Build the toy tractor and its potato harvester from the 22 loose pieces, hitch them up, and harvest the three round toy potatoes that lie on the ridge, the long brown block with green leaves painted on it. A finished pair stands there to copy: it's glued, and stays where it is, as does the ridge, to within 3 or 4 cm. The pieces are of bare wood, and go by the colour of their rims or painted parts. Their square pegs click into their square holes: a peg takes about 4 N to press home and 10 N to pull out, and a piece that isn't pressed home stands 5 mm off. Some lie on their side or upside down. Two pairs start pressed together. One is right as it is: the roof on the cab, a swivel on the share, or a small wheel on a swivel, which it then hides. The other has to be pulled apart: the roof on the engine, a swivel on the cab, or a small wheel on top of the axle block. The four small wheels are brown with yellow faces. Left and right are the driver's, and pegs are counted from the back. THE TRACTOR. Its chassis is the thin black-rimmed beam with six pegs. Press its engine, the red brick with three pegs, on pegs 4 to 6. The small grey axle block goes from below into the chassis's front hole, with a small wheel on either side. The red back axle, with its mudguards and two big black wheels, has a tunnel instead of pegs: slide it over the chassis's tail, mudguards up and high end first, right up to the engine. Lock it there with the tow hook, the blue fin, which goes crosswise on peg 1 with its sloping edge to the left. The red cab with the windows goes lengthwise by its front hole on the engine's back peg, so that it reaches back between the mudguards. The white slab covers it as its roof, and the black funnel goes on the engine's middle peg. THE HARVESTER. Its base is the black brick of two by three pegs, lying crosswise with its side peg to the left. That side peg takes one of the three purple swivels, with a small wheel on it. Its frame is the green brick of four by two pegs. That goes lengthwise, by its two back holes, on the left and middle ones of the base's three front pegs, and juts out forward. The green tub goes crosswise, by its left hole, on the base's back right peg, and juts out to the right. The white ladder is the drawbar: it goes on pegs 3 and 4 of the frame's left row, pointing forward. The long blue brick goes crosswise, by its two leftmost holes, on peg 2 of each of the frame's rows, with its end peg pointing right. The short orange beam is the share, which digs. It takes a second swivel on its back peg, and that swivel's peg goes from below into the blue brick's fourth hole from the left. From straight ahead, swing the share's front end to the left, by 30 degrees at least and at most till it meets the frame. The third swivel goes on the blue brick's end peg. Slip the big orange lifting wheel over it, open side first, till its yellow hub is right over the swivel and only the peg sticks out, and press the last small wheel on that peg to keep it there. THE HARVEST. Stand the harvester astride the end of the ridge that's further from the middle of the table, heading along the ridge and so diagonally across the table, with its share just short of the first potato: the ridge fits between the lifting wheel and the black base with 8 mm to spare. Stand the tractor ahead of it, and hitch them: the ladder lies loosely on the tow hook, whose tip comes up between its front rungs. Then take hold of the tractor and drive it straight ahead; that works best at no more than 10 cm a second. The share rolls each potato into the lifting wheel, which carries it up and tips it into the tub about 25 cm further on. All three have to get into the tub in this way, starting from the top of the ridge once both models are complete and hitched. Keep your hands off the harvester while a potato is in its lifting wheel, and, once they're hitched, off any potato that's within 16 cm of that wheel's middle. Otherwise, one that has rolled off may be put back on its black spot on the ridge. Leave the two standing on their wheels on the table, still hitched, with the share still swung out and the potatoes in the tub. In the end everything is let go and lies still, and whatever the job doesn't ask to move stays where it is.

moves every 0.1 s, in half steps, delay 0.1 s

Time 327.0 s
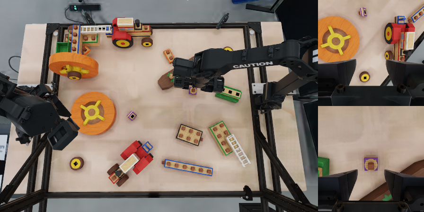C579 R535693304501600499401501513050 L437636262529595488563472428051

hold
hold
hold
R500508500500500500505
R498514499500500500505
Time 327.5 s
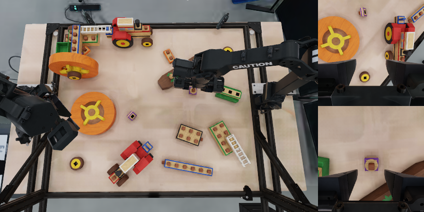C579 R535693304501600500401501512051 L437636262529595488563472428051

R500518500
R500516500
R500514500
R502512501
